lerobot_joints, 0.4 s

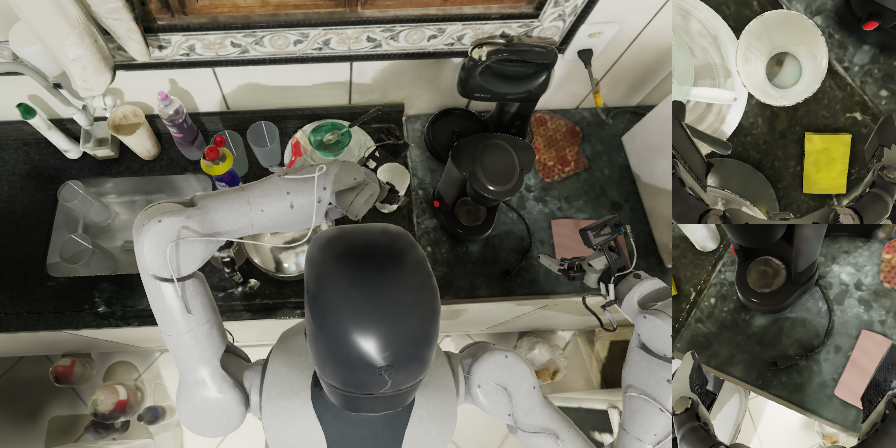R joints 22 48 19 -125 26 -30 67, 255 -448 254, 76 32 -56, 38 -92 -1, 121. L joints 129 78 -154 -98 -50 26 -33, 437 -93 191, 43 -38 -82, -67 -74 0, 121. Camera 1 28 1105, 35 -1 -94, -4 -100 -1
{"right_j1.pos": 21.7, "right_j2.pos": 48.1, "right_j3.pos": 19.3, "right_j4.pos": -125.2, "right_j5.pos": 26.1, "right_j6.pos": -29.8, "right_j7.pos": 67.2, "right_grip.pos": 100, "left_j1.pos": 129.4, "left_j2.pos": 78.5, "left_j3.pos": -153.5, "left_j4.pos": -98.1, "left_j5.pos": -49.7, "left_j6.pos": 25.8, "left_j7.pos": -33.4, "left_grip.pos": 100}

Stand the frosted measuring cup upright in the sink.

{"right_j1.pos": 21.7, "right_j2.pos": 48.1, "right_j3.pos": 19.3, "right_j4.pos": -125.2, "right_j5.pos": 26.1, "right_j6.pos": -29.8, "right_j7.pos": 67.2, "right_grip.pos": 100, "left_j1.pos": 136.4, "left_j2.pos": 84.6, "left_j3.pos": -151.0, "left_j4.pos": -91.1, "left_j5.pos": -47.8, "left_j6.pos": 24.4, "left_j7.pos": -29.9, "left_grip.pos": 100}
